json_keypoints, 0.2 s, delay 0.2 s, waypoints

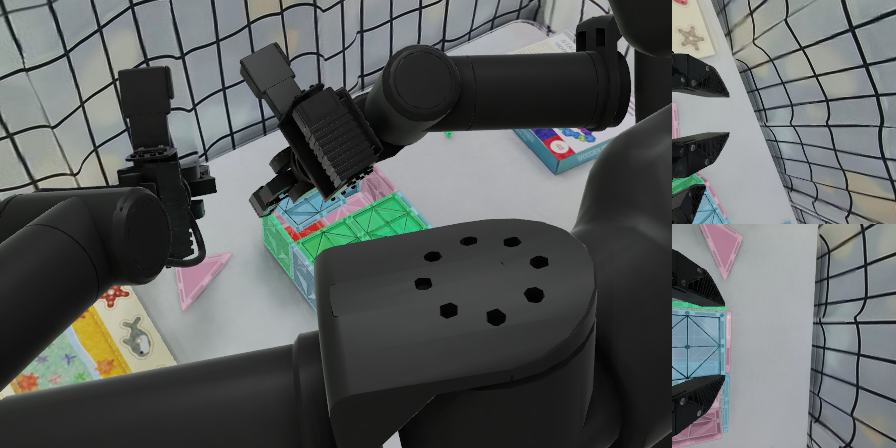R 503 29 93, 51 -8 -85, 1 -100 10, 74. L 542 168 160, 69 -32 -64, -42 -91 0, 40. Camera -108 381 872, 53 -36 -77, -56 -83 0
{"right": {"points": [441.4, 38.4, 195.7, 502.9, 75.1, 88.6, 503.4, -18.1, 97.9]}, "left": {"points": [458.9, 207.1, 237.6, 529.6, 141.3, 160.3, 555.0, 195.7, 160.5]}}

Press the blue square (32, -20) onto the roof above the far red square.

{"right": {"points": [442.3, 41.1, 187.5, 504.3, 71.6, 80.9, 504.3, -11.2, 89.7]}, "left": {"points": [458.6, 208.2, 237.7, 529.1, 141.9, 160.7, 554.7, 196.0, 160.7]}}
